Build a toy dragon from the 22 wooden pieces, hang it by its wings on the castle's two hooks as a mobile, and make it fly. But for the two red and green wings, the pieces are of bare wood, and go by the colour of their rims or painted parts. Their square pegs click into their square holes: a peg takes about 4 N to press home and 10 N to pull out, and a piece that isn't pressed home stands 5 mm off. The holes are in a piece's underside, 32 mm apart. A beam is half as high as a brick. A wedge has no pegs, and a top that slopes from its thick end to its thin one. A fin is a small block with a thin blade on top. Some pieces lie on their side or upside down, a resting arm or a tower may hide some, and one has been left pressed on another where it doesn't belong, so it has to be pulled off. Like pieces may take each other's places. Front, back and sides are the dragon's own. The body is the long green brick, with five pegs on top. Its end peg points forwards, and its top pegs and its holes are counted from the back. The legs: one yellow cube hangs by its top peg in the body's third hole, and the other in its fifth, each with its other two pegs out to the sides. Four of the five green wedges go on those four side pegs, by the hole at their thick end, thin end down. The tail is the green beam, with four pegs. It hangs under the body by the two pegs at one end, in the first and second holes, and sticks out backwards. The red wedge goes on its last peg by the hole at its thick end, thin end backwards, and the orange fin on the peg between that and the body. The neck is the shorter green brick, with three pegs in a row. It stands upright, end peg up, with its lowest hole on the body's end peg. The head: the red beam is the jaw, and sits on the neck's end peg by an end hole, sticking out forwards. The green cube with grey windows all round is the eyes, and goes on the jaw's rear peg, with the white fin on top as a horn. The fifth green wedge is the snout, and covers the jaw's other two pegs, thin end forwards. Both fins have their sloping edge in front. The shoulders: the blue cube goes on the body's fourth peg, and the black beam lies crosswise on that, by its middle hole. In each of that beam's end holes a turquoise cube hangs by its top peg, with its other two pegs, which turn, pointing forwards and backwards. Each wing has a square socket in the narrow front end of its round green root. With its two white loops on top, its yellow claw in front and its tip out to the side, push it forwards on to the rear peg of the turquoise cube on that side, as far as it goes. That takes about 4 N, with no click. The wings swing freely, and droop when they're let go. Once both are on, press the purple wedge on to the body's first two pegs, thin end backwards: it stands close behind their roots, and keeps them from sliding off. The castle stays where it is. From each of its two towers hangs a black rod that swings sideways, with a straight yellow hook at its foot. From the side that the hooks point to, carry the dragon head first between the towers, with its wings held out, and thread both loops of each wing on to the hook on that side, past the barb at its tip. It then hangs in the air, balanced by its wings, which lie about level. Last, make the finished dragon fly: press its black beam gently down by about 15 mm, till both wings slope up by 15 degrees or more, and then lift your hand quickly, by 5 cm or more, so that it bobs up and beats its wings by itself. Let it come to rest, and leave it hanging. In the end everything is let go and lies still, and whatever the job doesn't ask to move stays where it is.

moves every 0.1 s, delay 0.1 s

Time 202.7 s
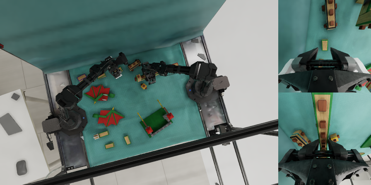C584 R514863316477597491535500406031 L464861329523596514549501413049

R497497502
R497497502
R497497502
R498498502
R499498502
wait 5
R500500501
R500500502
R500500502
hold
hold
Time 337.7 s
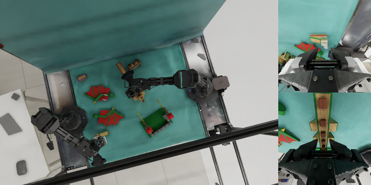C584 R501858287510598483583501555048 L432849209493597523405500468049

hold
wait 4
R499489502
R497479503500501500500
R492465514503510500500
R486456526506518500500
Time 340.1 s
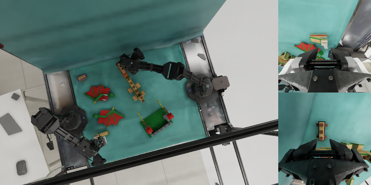C584 R492856335520597514559499419048 L432849209493597524405500468049

R500504508502503500500
R501503506
R501501506
R502501507
R502501506
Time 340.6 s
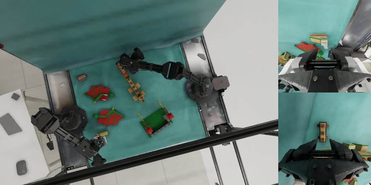C584 R492857336520597514558500419048 L432849209493597524405500468049

R501501505
R501500503
hold
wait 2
R502507502
R504516504
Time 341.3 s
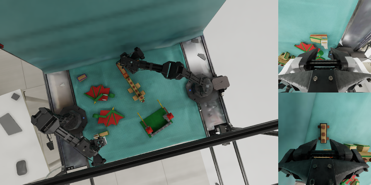C584 R492858337521597515557500418048 L432849209493597524405500468049

R506522505
R507523505
R507520504
R506517502
R505511500
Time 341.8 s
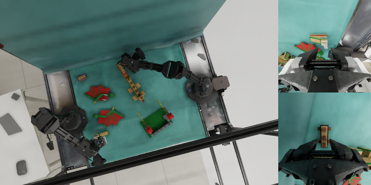C584 R494866339520597515557501418048 L432849209492597524405500468049

R503507499
R503504500
R503504500
R503504499
R503503500
R502502500
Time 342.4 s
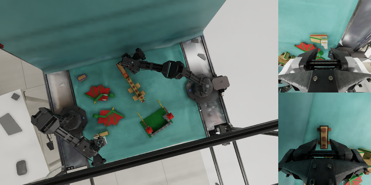C584 R494867339520597515557501418048 L432849209492597524405500468049

hold
R501501500500500500460
R501501500500500500460
R501501500500500500465
R500500500500500500470
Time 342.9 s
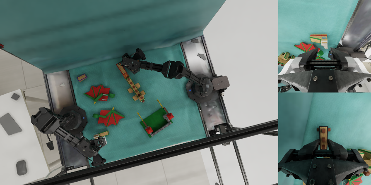C584 R495868339521597515557500418031 L432849209492597524405500468049

R500499500500500500470
R500499500500501500470
hold
hold
hold
hold
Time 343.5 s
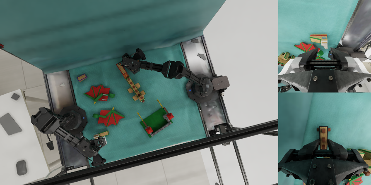C584 R495868339521597515556500417031 L432849209492597524405500468049

R500490500
R500481499
R502464493
R502447487
R508433476501499504490
R514429465501499504490
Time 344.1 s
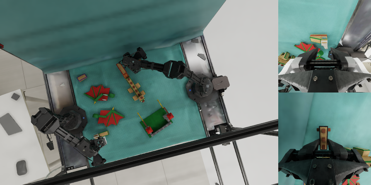C584 R499856338524596514554499416030 L432849209492597524405500468049

R522432456500499503490
R528436455
R534439457
R538442460
R542446461
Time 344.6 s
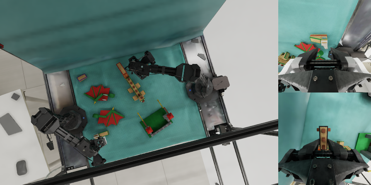C584 R511830321522596515554500416030 L432849209492597524405500468049

R546450462
R519470459
R490490456
R464514454499499500490
R452526454
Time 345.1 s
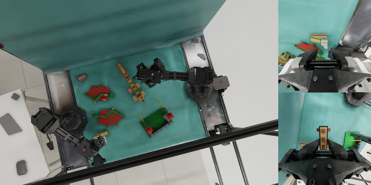C584 R516819305521597515553501415030 L432849209492597524405500468049

R453531458
R458532460
R471530468
R480530475
R488524485
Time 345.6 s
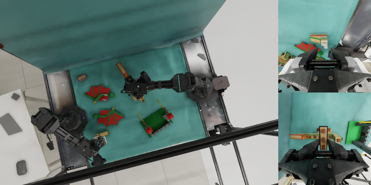C584 R501833291522596515553500415030 L432849209492597524405500468049

R493519490
R496511493
R499507493
R500503493
R501503494
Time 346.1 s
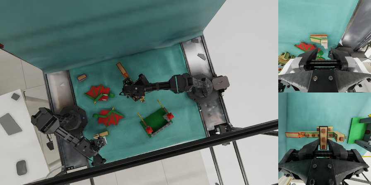C584 R499837290521597514553501415030 L432849209492597524405500468049

R501503493
R501503494
R500502495
R500501496
hold
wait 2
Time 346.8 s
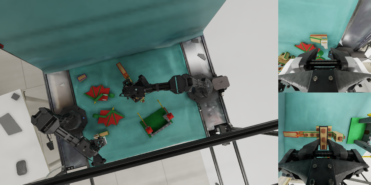C584 R499838289521597514554500416030 L432849209492597524405500468049

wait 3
R501501501
R502503501
R502505502
R502504501
R501504500
R501503501
R501502501
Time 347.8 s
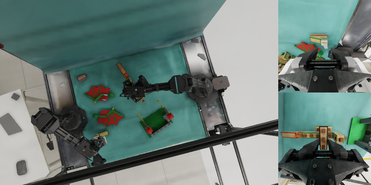C584 R499841289522597514554500416030 L432849209492597524405500468049

R501502500
hold
hold
hold
R501498501
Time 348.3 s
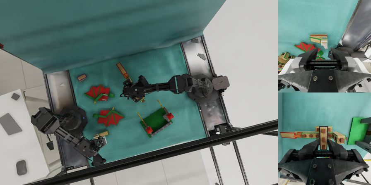C584 R499842289521597514554500416030 L432849209492597524405500468049

R501498501
R500497500
R500497501
R501497500
R500497501
R501497500
R500498500
hold
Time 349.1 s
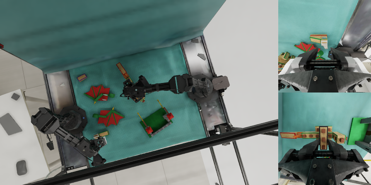C584 R499842289521597514554500416030 L432849209492597524405500468049

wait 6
R500502500
R500504500501498499490
R499507500
R499509500
R499512500500499498490
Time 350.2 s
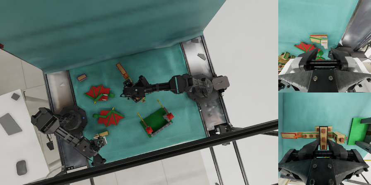C584 R499842289521597515555501416030 L432849209492597524405500468049

R500513499
R500514499
R499514499
R499513500
R500513500
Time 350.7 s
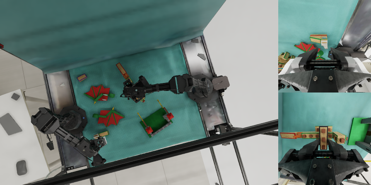C584 R499843289521597515555501416030 L432849209492597524405500468049

R500510500
R500505501
R500504500
R499504501500499499490
R499504499
R498504500
R499504500
R499504500
R499504500
R499504500
R499504500
R499504500
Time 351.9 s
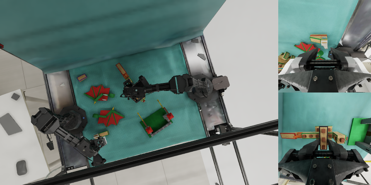C584 R499842289521597515555501417030 L432849209492597524405500468049

R499504500
R499503500
R499503500
R499503500
R499502500
hold
R499507500500499499490
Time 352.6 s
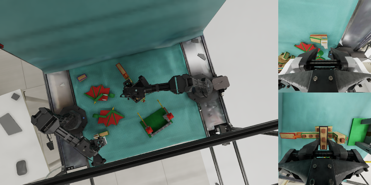C584 R499843289522596515556500417030 L432849209492597524405500468049

R500510500501498498490
R500512499501498497490
R500512499501499497490
R500512500
R501511500500500499490
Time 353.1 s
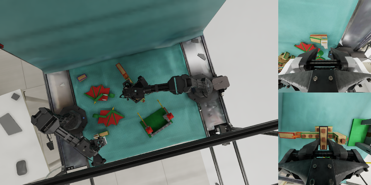C584 R499844289523596516557500418030 L432849209492597524405500468049

R502510501499500501490
R502511501498500502490
R503511500497500502490
R502510500497500501490
R502511500
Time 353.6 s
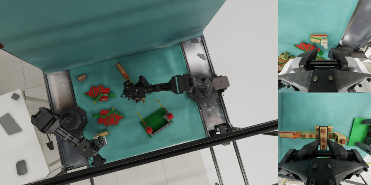C584 R499844289519597514557501418030 L432849209492597524405500468049

R501510499500500498490
R500510500
R501511499501500496490
R501506499501500497490
R501500500
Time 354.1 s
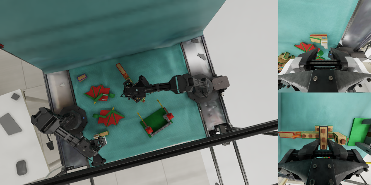C584 R499844289520597515557501418030 L432849209492597524405500468049

R501500500
R501499500
hold
hold
hold
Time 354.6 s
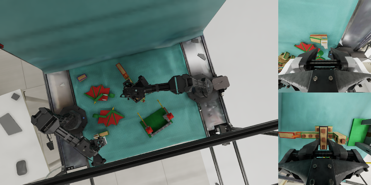C584 R499844289521597515557500418030 L432849209492597524405500468049

hold
L499510503
L498520506
L498526508
L499527508
L499523507
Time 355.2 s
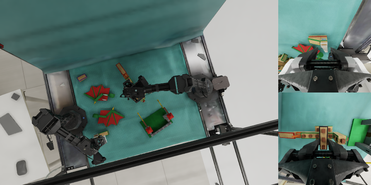C584 R499844289522596515557500418030 L431857211492597524405500469049

L499519505
L499511504
L500504502
L501501501
L501501502
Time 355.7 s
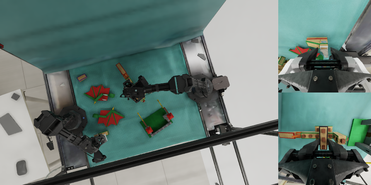C584 R499844289522596515557500418030 L431861212492597524405500469049

L500501502
hold
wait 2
L501500500501500500460
L500501500501500500460
L500500500500500500465
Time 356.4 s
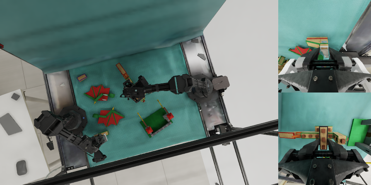C584 R499844289522596515557500418030 L431861212492597524405500468031

L500499499500500500470
L500499499500500500470
L500500500500500500470
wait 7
R500500500500500501517 L500490500
R500500500500500501517 L501480500
R500500501500500501514 L507460500498503500490
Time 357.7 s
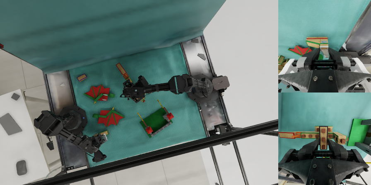C584 R499844289521597515557500418044 L430859213491596525405500468031

L514445498496507499490
R499491499 L519432503495510499490
R497484498 L520426506494512500490
R500468501495499499500 L515423512493513500490
R504459504489497497500 L510421516493513499490
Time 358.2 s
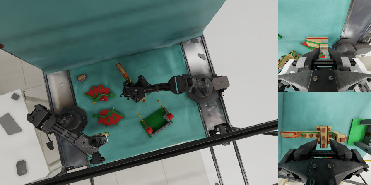C584 R499839288522597513558498418046 L436832216493597521401496484030

R521461514476495496500 L508428523493517499490
R535463524466494497500 L508436528492522498490
R543463526461496502500 L518460535492528497490
R546465521460497505500 L527479541493532495490
R544464510460498512500 L531491547496534493490
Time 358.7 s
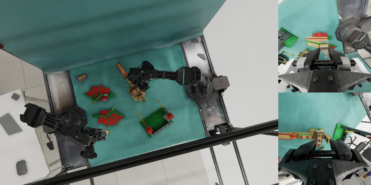C584 R513823296524592470566462436046 L442811230500599513403496525030

R542463503461499516500 L531493550498535492490
R538462500463501521500 L542487545501529492490
R534461500465503524500 L554482540502522493490
R529462499469506527500 L566481532502516495490
R526462498471508529500 L571481529502512496490
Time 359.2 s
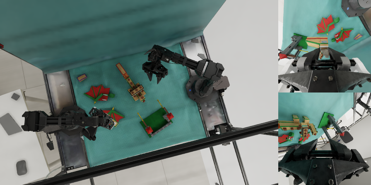C584 R530806297498567426582459460046 L461807249512599511423502564030

R522463499474510532500 L573486529502511496490
R519463501477512533500 L573490531502511496490
R515468504481514531500 L570496537503510496490
R512473505484514528500 L568499540503509496490
R508480505488512522500 L560503541503509496490
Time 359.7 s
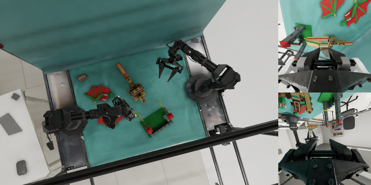C584 R540790297460532414589491455046 L492807264515598512435501576030

R505484506491511518500 L553504541504508495490
R502490505493508512500 L539508532503506495490
R500493506494507509500 L529512525503505496490
R497498505495504505500 L517510514502503496490
R496500505496502502500 L509507507501502496490
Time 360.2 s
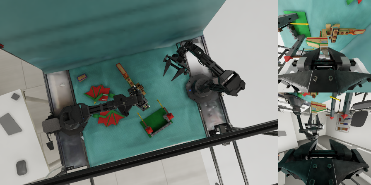C584 R542785298447518417585506447046 L509816276518597514442499581030

R495501505496501500500 L504499503501501497490
R496502505496501499500 L500497502
R495502505496502499500 L499494501
R495502505496501499500 L499493501
R496503504497501499500 L499494501
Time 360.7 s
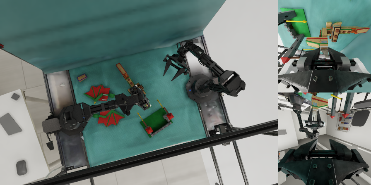C584 R542785298446516417584505446046 L510817277519597514442499581030

R498502503 L499493501
R499501502 L499493501
L499493501
L499493501
L500494500
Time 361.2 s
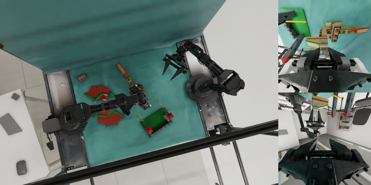C584 R541785299446515417584504446046 L510817277519597514442499582030

L500496500
L500497500
hold
hold
hold
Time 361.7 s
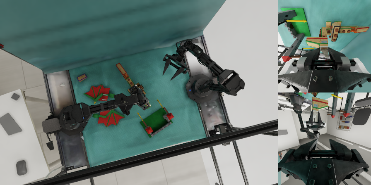C584 R541785299446515417584504446046 L509816277520597515442500582030

hold
L501501500
L501503500
L501505500
L501506500
L500507499
L500507499
L500506499
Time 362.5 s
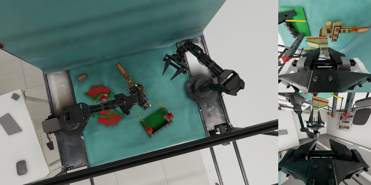C584 R541785299446515417584504446046 L510817277521597515443500582030

L499504499
L499503499
L500502499
L499502500
L500502499
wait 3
L500503501
L500504501
L500504501
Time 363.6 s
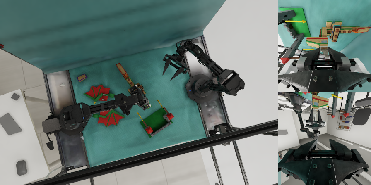C584 R541785299446515417584504446046 L510818277520597515443500582030

L500503501
L500502501
hold
L500501502
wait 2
L499503500
L498505500
L497508500
